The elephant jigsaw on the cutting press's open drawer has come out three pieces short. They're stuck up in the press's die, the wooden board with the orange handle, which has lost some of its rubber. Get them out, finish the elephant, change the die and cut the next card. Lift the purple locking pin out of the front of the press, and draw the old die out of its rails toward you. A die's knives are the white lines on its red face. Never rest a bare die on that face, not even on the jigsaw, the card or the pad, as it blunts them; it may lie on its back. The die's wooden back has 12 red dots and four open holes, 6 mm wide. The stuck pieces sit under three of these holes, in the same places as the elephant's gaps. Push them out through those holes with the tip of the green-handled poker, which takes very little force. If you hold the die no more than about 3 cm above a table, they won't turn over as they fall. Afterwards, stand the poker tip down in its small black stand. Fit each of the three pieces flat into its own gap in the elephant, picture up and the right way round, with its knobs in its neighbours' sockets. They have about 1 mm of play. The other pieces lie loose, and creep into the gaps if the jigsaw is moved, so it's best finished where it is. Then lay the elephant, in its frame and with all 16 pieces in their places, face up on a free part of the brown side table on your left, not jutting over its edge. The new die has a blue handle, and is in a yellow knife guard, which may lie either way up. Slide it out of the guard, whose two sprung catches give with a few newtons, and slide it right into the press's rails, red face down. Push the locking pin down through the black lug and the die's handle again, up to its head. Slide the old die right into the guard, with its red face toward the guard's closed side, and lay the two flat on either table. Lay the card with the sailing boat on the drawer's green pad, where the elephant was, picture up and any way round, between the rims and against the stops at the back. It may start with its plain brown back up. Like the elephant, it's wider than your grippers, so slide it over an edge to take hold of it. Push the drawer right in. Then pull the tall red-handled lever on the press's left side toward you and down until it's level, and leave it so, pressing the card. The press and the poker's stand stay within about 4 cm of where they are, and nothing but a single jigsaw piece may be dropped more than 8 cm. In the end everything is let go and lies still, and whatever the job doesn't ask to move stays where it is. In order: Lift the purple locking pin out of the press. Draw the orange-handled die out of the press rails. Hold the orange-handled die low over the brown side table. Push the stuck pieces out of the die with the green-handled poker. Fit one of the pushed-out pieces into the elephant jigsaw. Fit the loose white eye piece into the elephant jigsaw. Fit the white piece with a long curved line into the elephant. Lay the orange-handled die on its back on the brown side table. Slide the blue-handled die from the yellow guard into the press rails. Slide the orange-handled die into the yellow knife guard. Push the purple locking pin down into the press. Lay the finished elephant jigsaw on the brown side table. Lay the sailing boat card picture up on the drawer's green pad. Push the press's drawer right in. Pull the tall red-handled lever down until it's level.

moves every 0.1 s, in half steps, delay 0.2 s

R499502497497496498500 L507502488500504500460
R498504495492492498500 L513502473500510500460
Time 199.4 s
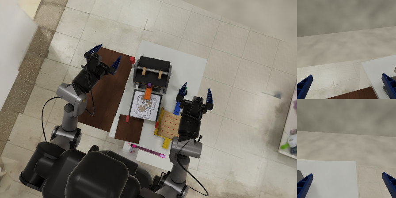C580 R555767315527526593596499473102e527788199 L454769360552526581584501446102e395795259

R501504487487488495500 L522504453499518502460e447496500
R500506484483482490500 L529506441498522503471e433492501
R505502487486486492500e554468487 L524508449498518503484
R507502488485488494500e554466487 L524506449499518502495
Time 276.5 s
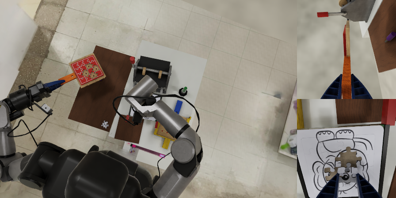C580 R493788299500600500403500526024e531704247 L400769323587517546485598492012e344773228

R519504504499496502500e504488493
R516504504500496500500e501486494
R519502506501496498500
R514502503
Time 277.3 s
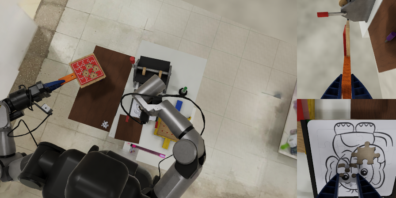C580 R498791300500600500402500521024e532704245 L400769323587517546485598492012e344773228

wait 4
R500506500500498500500
R500510500
R498508499
hold
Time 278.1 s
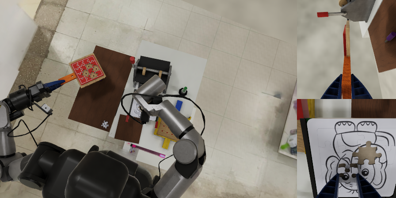C580 R498792301500600500402500520024e532704246 L400769323587517546485598492012e344773228

hold
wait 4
R499500497
hold
hold
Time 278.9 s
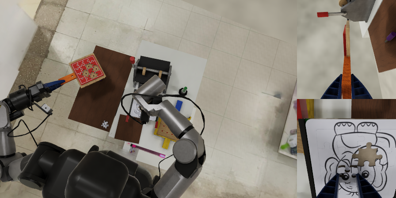C580 R498792300500600499402500520024e532705246 L400769323587517546485598492012e344773228

hold
hold
hold
hold
hold
R502500501
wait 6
R499500502
R498500503
hold
hold
hold
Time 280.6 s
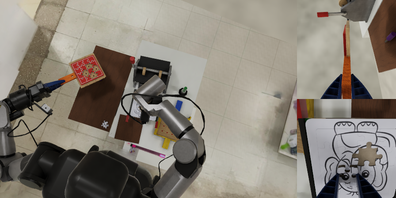C580 R498792301500600500402500520024e532705246 L400769323587517546485598492012e344773228

hold
hold
hold
R501500498
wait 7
R501500498500498500514
R500500500500498500512
R500500500500500500506
hold
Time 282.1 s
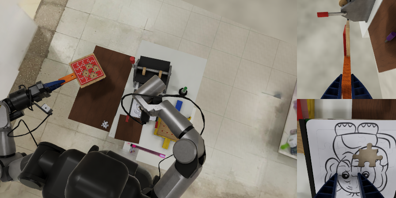C580 R498792300500600499402500519035e532705246 L400769323587517546485599492012e344773228

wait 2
R497490501
R497480501
R476472493502510501500
R460470485502518501500
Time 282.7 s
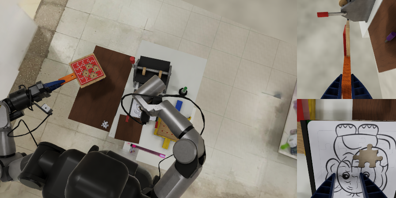C580 R498791300500600499402500519035e532704246 L400769323587517546485599492012e344773228

R442480476500518500519
R435492472501520498519
R433496471501518498510
R436498471500520500500
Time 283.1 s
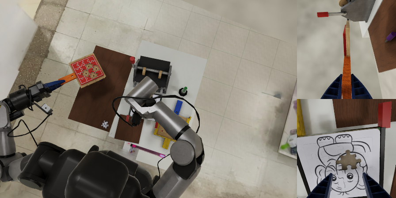C580 R488787296500600500407500536053e528700246 L400769323587517546485599492012e344773228

R435498472500522500500
R433498471500520500500
R432498471500520500500e469504515
R432500471500522500500e468510516
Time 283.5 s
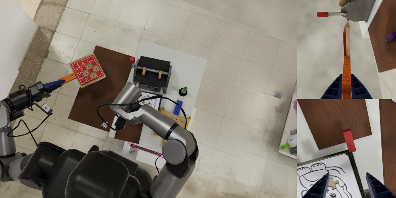C580 R475787290500600499414500552054e522698248 L400769323587517546485599492012e344773228

R429502467500522500500
R433500469501520498500
R432498471502520501500
R432498471502522501500e460514514
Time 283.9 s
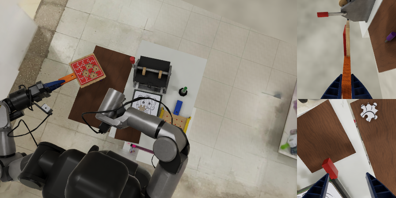C580 R461787283500600500425500566054e514698251 L400769323587517546485599492012e344773228

R433504469500524500500e456522517
R429510467499526502500
R448508478500520500500
R464528487500522500500
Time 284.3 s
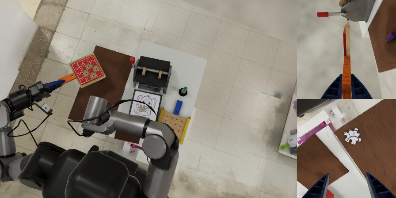C580 R447788277500600500440500580054e505700253 L400769323587517546485599492012e344773228

R474546492500530500500e478538515
R487536495501520498500e489538515
R491530492497514501500
R497532498499514502500
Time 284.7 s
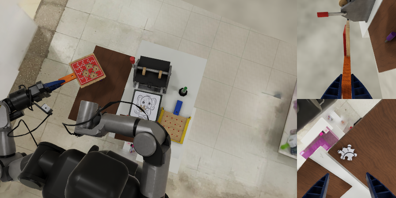C580 R442794275500600501455500589054e499703255 L400769323587517546485599492012e344773228

R499532502500514500500
R500526500500510500500
R500522500500508500500
R500516500500506500500e502520505
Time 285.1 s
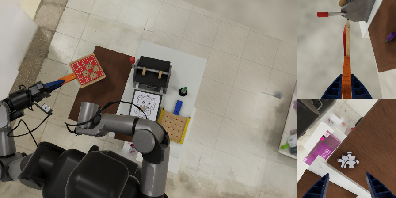C580 R441800275500600500463500593054e499707256 L400769323587517546485599492012e344773228

R498514499500506500500e502520505
R498514496498506499500
R498514499500506500500
R500516500500508500500
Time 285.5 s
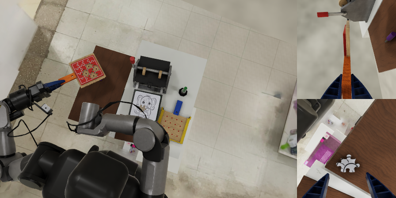C580 R441803274500600500468500595054e499710257 L400769323587517546485599492012e344773228

R500510500
hold
hold
hold
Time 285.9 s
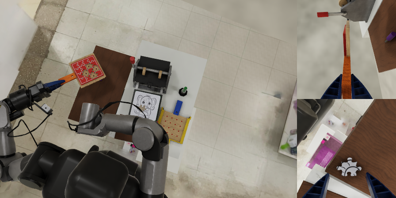C580 R441805275500600500471500596054e498711257 L400769323587517546485599492012e344773228

hold
R500510500
R497518501
R498514499
R500510500
R500512500
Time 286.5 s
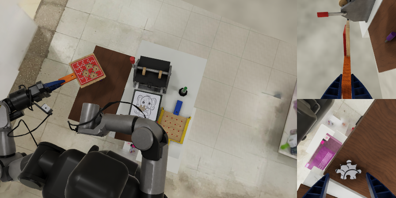C580 R441807275500600500471500596054e498712257 L400769323587517546485599492012e344773228

R500514500
R500512500
R500512500
R500510500
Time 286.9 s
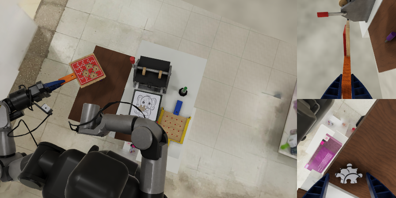C580 R441810275500600500471500596054e497714258 L400769323587517546485599492012e344773228

R500508500
R499504502500500500495
R499502502500500500495
R500502500500500500492
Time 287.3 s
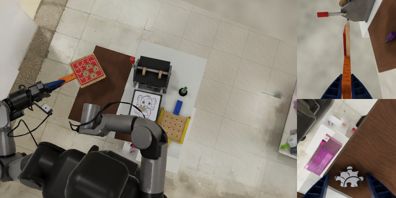C580 R441811275500600500471500596052e497714258 L400769323587517546485599492012e344773228

R501502498500500500492
R501502498500500500492
R500502500500500500492
R500502500500500500492
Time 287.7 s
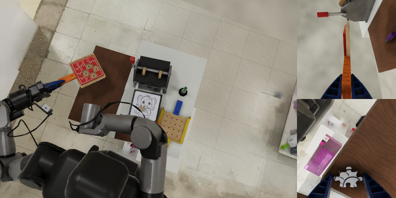C580 R441811275500600500471500596042e497714258 L400769323587517546485599492012e344773228

R500502500500500500492
R500502500500500500495
R500502500500500500495
R500502500500500500506
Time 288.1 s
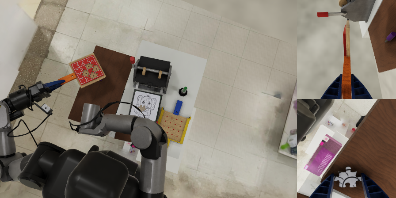C580 R441811275500600500471500596039e497714258 L400769323587517546485599492012e344773228

hold
hold
hold
R500490500500498500500
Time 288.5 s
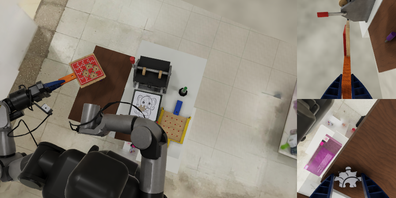C580 R441811275500600500471500596039e497714258 L400769323587517546485599492012e344773228

R500478500500494500500
R500450500500486500500
R500432500500478500500
R499422502502472501500
R501422503502468501500
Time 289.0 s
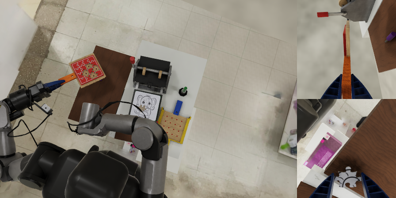C580 R441803274500600499461501592039e498711257 L400769323587517546485599492012e344773228

R516434509502466501500
R529450514502466501500
R549472519500468500500
R562488521500472500500
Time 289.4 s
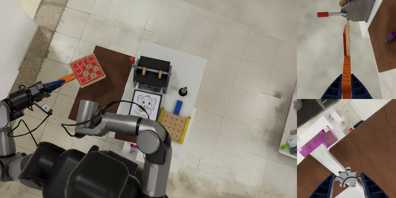C580 R444789276500600500439500579039e503705255 L400769323587517546485599492012e344773228

R548496516500482500500
R548500516500482500500
R562502521500474500500e545490486
R555502520500480500500e538486485
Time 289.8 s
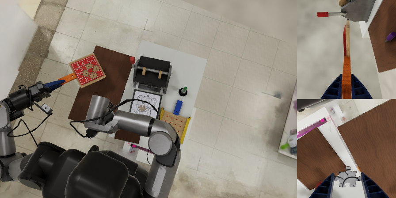C580 R454788280500600500425499566039e512704254 L400769323587517546485599492012e344773228

R555500520501482498500
R562498521500474500500
R555500520500480500500
R554502519500482500500
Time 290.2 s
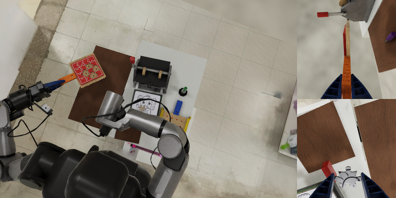C580 R467788285500600501414499551039e520704251 L400769323587517546485599492012e344773228

R562502521498476499500e533492482
R555500520498482499500e526486483
R548500520501486498500
R541500516502484501500
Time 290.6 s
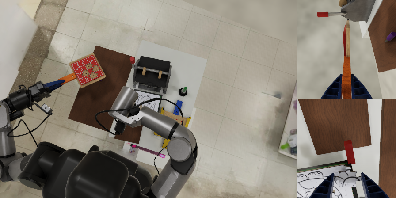C580 R478788289500600499407500537039e527704248 L400769323587517546485599492012e344773228

R538502514500488500500
R530500512500492500500
R521500507500494500500e505486491
R518502505500494500500e502484492
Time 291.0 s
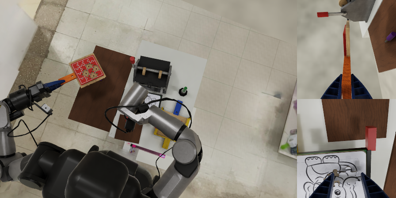C580 R485789292500600500404500527039e531704246 L400769323587517546485599492012e344773228

R517502507
R515504506500496500500
R515504506500494500500
R513504505
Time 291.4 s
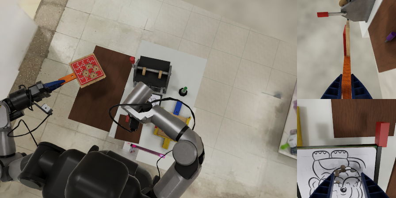C580 R488789293500600500403500522039e532703245 L400769323587517546485599492012e344773228

R507506504
R503508502
R502504501e499492497
Re498490496
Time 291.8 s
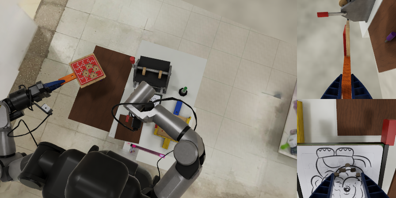C580 R490791293500600500402500521039e532703245 L400769323587517546485599492012e344773228

hold
hold
hold
hold
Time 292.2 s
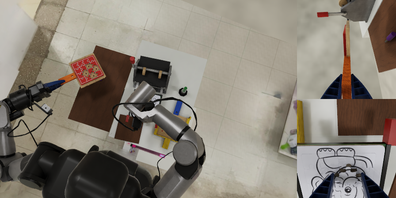C580 R490791293500600500402500521039e532703245 L400769323587517546485599492012e344773228

R500504500
R499510502
R500508500
R501504498
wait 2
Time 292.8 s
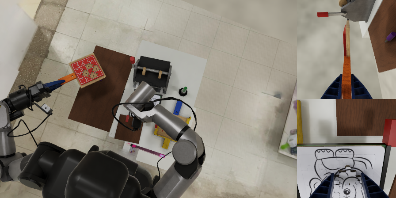C580 R489792294500600500402500521039e532703245 L400769323587517546485599492012e344773228

hold
hold
R502502501
R503500502
hold
hold
hold
hold
hold
hold
hold
R498500499
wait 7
R498500499
R497500498
hold
hold
hold
hold
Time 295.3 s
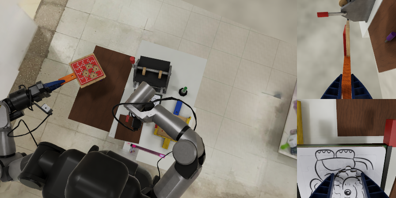C580 R490792293500600500402500521039e532703245 L400769323587517546485599492012e344773228

hold
hold
R500500500
R502500501
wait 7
R503500502
hold
hold
hold
hold
hold
hold
R500500500500498500514
R500500500500498500510
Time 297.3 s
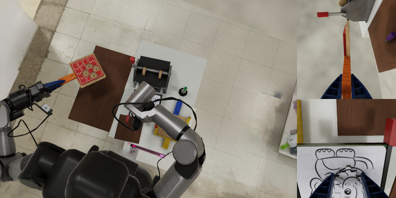C580 R490792294500600500402500521039e532703245 L400769323587517546485599492012e344773228

hold
hold
hold
hold
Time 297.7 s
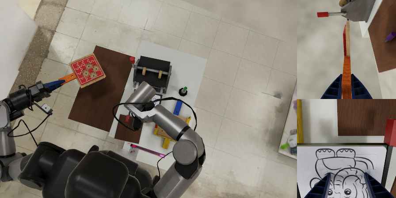C580 R490792294500600500402500520049e532703245 L400769323587517546485599492012e344773228

R500490500
R500480500
R509468496502510501500
R517458494500518500500
R528460486499526502500 L512496495499506502490
R537464484499532502500 L526494491501510503490
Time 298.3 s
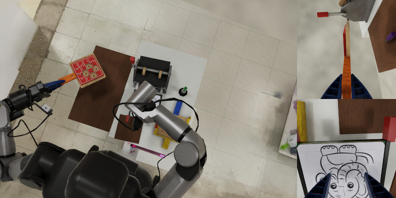C580 R492787292500600499404500527049e534701243 L400769323587517546485599492012e344773229

R541468480498532499500 L548486481501520503490
R538472482500532500500 L562482475499526502490
R526480487500522500500 L549484482502520501490
R526482487499520502500 L549484479501520503490
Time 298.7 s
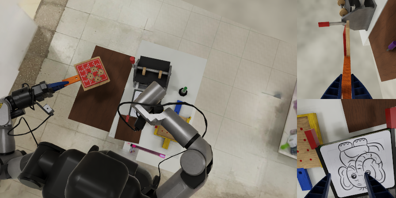C580 R500780290499600499413499550049e538697238 L408766320592519535482598493012e343772233

R528480484499524502500 L559482473501524503490
R531482485498524499500 L559482476501524503490
R527480485498524499500 L559484476499524502490
R529478484499526502500 L564482472501526503490
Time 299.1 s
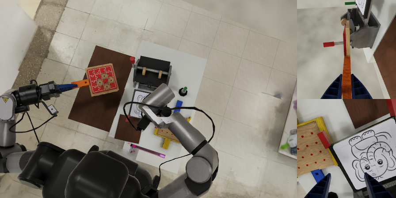C580 R506776287498600499422499563049e542695233 L419763316596520521480598496012e342770240

R528480486499524502500 L559484473501524503490
R524482486499524502500 L559486476501524503490
R521480484499526502500 L565490475501528503490
R517482487499524502500 L557492477501524503490
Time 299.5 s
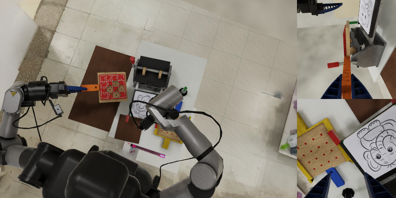C580 R512772284497600499436499577049e544693228 L432760311597522504478598500012e342768251

R510484487498524503500 L556494479501524503490
R503484486497526505500 L562498475499526502490
R501486489498522503500 L556498479499524502490
R499486490498522503500 L557498477501524503490e522482558
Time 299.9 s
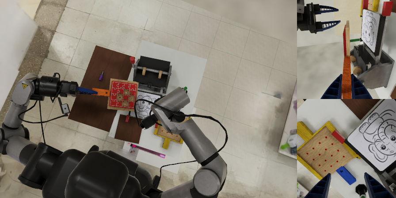C580 R514768281494600498451499587049e546691225 L444759306596524486477597504012e346766263

R496486486499526506500 L564498476501526503490e533480564
R498488487500524504500 L556498479501522503490
R498488487498522503500e510506490 L554500478501518503490
R495486488497524505500e512508491 L560506474501516503490
